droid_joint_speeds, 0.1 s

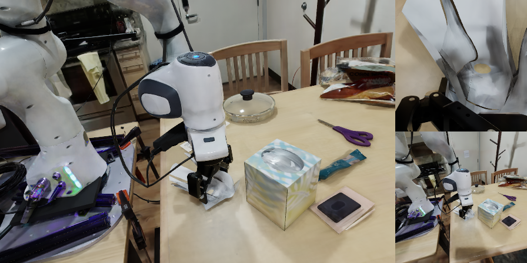R joints -12 19 -7 -154 18 171 13, 357 -150 16, -2 1 -100, 74 67 -1, 88. Camera 316 -590 478, 5 85 -53, 97 -17 -17

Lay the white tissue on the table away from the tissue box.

[0.02, -0.01, -0.02, 0.01, -0.02, -0.03, 0.03, 0.00]
